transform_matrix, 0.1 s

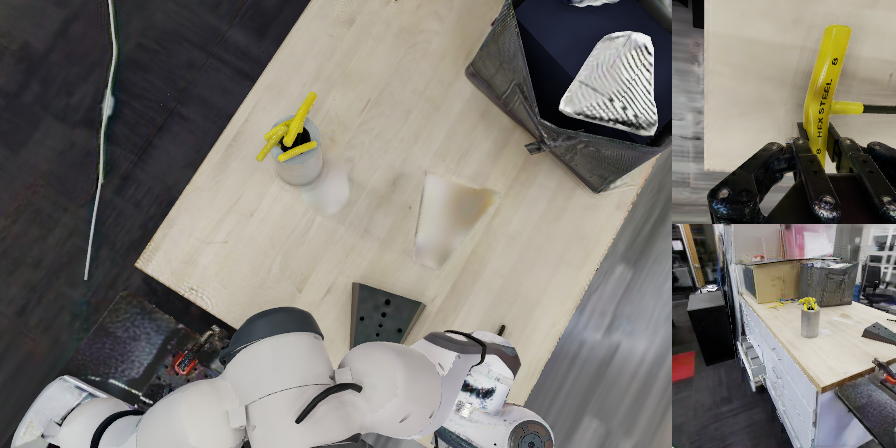R 352 -437 32, 6 5 -100, 99 13 6, 22. Camera 280 -167 1435, 17 11 -98, 52 -86 -1
matrix: -0.133 0.989 0.057 0.352 0.990 0.131 0.050 -0.437 0.042 0.064 -0.997 0.032; gripper: 0.022

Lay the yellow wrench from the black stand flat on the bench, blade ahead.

matrix: -0.124 0.992 0.017 0.343 0.992 0.123 0.016 -0.446 0.014 0.018 -1.000 0.019; gripper: 0.044
